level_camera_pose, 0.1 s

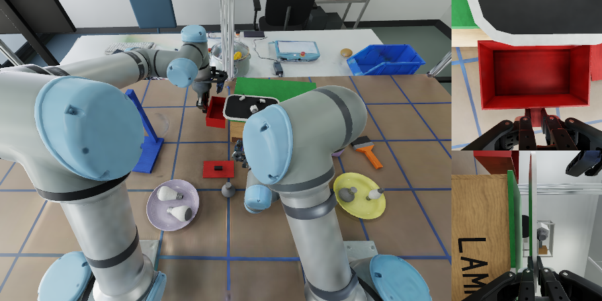R 128 562 499, 16 0 99, 0 -100 0, 7. L -102 604 616, 0 100 0, -16 0 -99, 15. Camera 750, -2 83 55, 100 2 0
R532641375516500599500400500007 L475651404500600500484500401015

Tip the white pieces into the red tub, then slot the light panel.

R529640376516500599497400500000 L474651404500600500484500401000
